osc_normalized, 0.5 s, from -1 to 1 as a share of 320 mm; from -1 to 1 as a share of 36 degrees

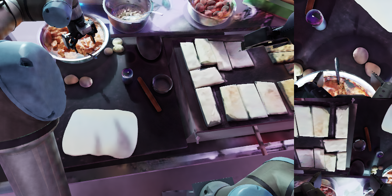R 376 -362 713, 45 1 -89, -2 100 0, 88. L 705 138 386, -5 -6 -100, -58 82 -2, 88. Camera 89 2 1056, 43 -14 -89, -15 -99 8

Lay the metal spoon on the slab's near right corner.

[0.000, 0.000, 0.000, 0.000, 0.000, 0.000, -1.00, 0.003, -0.040, -0.051, 0.008, 0.022, 0.027, -1.00]
